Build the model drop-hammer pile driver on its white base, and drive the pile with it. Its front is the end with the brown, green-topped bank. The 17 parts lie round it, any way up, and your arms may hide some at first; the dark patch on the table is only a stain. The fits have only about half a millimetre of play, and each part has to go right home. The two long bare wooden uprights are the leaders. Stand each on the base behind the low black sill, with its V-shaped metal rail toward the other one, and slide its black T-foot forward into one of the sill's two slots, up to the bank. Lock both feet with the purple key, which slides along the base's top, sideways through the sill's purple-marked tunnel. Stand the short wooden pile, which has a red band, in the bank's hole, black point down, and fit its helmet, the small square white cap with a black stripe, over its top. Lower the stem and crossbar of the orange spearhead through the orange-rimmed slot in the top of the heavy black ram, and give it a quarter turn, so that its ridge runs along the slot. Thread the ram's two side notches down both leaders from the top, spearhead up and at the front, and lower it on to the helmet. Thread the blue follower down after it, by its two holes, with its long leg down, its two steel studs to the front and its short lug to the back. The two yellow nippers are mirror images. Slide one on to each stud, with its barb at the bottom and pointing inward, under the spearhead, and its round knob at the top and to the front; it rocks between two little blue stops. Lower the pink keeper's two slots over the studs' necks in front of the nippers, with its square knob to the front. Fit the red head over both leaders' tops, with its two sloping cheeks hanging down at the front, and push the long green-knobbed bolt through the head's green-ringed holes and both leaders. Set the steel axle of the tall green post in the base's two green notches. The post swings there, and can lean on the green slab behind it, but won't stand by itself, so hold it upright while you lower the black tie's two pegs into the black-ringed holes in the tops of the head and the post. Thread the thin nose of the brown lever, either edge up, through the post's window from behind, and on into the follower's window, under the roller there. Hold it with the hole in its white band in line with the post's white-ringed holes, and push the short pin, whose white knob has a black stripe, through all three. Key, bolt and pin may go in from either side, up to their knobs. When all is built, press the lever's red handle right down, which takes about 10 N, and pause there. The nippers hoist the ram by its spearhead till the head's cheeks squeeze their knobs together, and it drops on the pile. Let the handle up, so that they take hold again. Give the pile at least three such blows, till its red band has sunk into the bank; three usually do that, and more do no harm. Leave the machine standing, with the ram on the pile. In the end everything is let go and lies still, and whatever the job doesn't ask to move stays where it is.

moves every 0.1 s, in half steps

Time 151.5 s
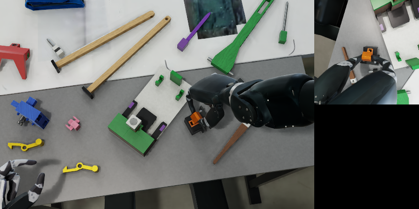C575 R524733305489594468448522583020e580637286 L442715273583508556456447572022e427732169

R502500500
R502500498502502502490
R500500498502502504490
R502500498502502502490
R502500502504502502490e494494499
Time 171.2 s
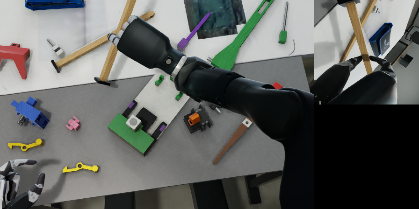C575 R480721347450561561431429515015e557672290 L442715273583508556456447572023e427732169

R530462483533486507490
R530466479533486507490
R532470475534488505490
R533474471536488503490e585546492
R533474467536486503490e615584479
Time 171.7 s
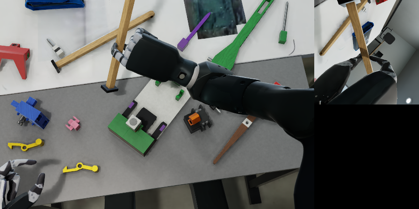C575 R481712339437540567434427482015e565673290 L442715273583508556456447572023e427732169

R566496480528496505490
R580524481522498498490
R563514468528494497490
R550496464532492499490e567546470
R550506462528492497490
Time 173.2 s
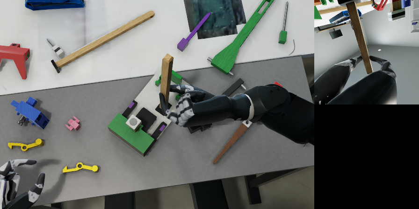C575 R506714313420500560442474423015e601696273 L442715273583508556456447572023e427732169

R513520491
R507526493500500498490
R502520498
R500514498e496536482
R498512498e492542479
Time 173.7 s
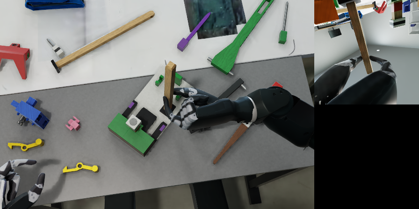C575 R508717313420499560442477422015e602700270 L442715273583508556456447572023e427732169

R499520494
R497522490
R497508494
hold
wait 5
R498504502502500500490
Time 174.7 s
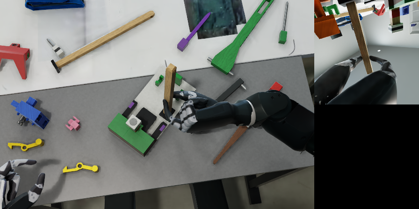C575 R507720312420501560442475423015e601704268 L442715273583508556456447572023e427732169

R498512502502502498490
R498508502
R498508502e492528483
R496510502504502502490e488536481
R494522495
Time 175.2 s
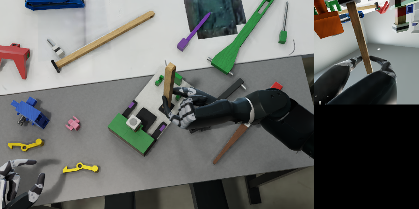C575 R507721313421499561441478423015e600708267 L442715273583508556456447572023e427732169

R495528491
R498518498
R500500500
R500500500
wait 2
R500500496
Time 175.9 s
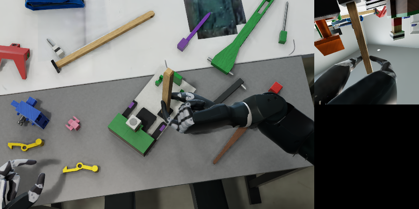C575 R506724312420499561441477422015e598710266 L442715273583508556456447572023e427732169

R499500492500504498490
R495498489
R495500487
R493502487e498522484
R491500485e494524481
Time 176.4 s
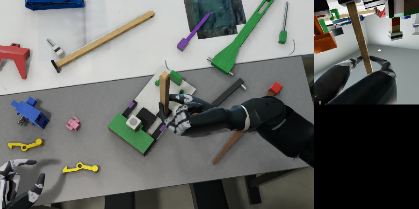C575 R505723311422499563439479424015e599711264 L442715273583508556456447572024e427732169

R490504481
R490506481
R488502481
R500500500500500500490
R500500500
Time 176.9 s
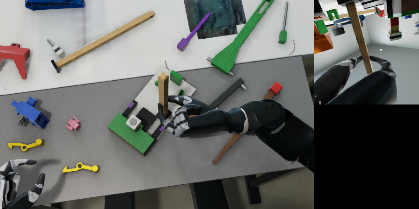C575 R505723311423499564438479425015e599713263 L442715273583508556456447572024e427732169

hold
hold
hold
hold
R502498504
R505496509500498502490
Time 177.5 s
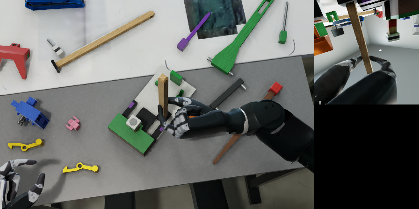C575 R505724310422500563439478424015e599713263 L442715273583508556456447572024e427732169

R509498511500498504490
R509498515500498504490
R505496511
R501496508e494506497
R500498504e496506496
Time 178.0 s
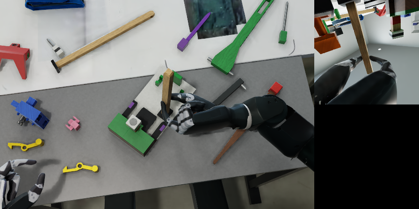C575 R506723312421498562440476423015e598713263 L442715273583508556456447572024e427732169

hold
hold
hold
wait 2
R500502496
R499504490500502498490
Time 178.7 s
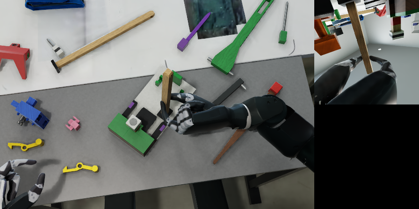C575 R506723312421498562440476423015e598714263 L442715273583508556456447572024e427732169

R498504484
R496502484
R493502485
R490500483
R491500485
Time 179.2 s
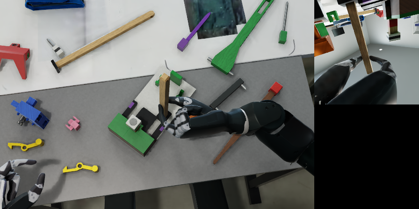C575 R505724310422499563439477424015e599714261 L442715273583508556456447572024e427732169

R491498485
R491500485e495514489
R489500485e495516487
R488500483
R488500483
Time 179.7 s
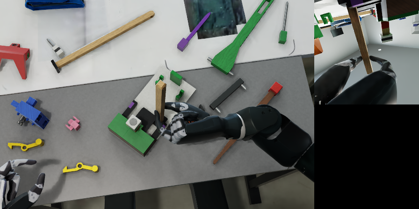C575 R503724307422499562439477424015e598716260 L442715273583508556456447572024e427732169

R491500485
R491500485
R489500485
R489498485
R489498485
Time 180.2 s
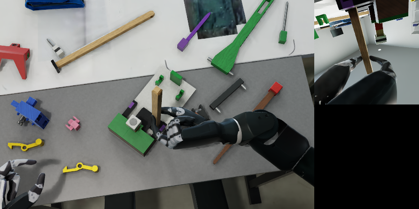C575 R501724304422499563439477424015e598717259 L442715273583508556456447572024e427732169

R489500485
R489500485
R489498485
R489498485
R489500485e493514489
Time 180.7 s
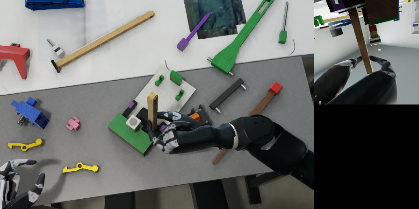C575 R499724301422499563439477424015e598718258 L442715273583508556456447572024e427732169

R489498485e493516487
R488500483
R490500483
R493498489
R493498491
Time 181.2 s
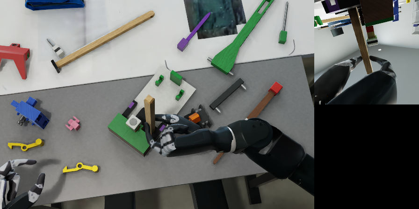C575 R498724300423499563438478424015e597720256 L442715273583508556456447572024e427732169

R495498491
R495498491
R495496493
R495496493
R500500500500500500490
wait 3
R500500500500500500523
R500500500500500500523
R500500500500500500516
R502504504500500498505
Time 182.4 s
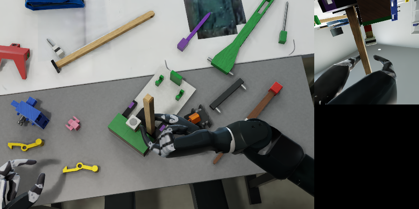C575 R497723300422498563439477424028e597720256 L442715273583508556456447572024e427732169

R504504504
R502502502
R504502502
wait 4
R519500492498504502500 L499510528497498506513
R538498483496506504500 L499522554497498514513
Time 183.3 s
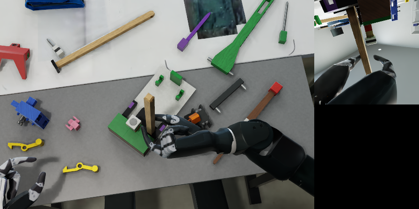C575 R499723299423499563439477425029e598721255 L442716276582511556457446572029e427733172

R543496488487508507500 L501520572498498516508
R542496500483510508500 L503516579498498516500
R535494507483512508500 L503512579499496514500
R531494511481512510500 L505508579501496514500
R527494513481512512500 L504506581501496514500
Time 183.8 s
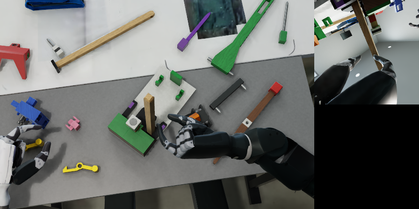C575 R506721299428501569436462433029e604721250 L442721291578523559462442573032e426735186

R525494514481512510500 L506504581499496514500
R525496514481512510500 L506500581498496516500
R527494517481512512500e505514472 L510494581498498516500
R527496515479512512500e502514474 L510492581499498514500
R525498512479512512500 L512492582499498514500
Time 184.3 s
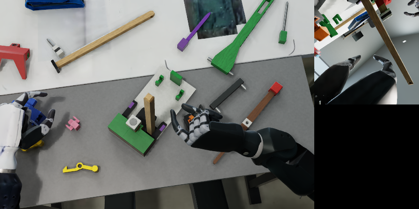C575 R514718305436506577434444450029e606723244 L443723311571536561468440573032e425735205

R525498510481510512500 L514492582497496514500
R525500510481510512500 L516490582497496514500
R529498513479510512500 L515500578491496513500
R529500511479510514500 L511516575483494512500
R531500511481510512500 L510518569481494510500
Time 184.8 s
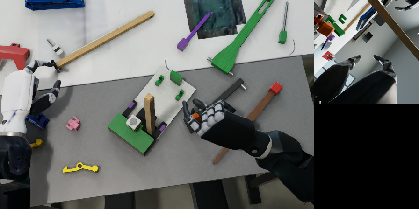C575 R520717309442513580438429467029e607725240 L444727329562550560471444577032e427732222

R533504511479510512500 L512522567479494510500
R539504512474510516500 L514528568475494512500
R531504509481508512500 L513520551481496508500
R533506507481508512500 L519516550479496508500
R541504508474510518500 L519526556471494509500
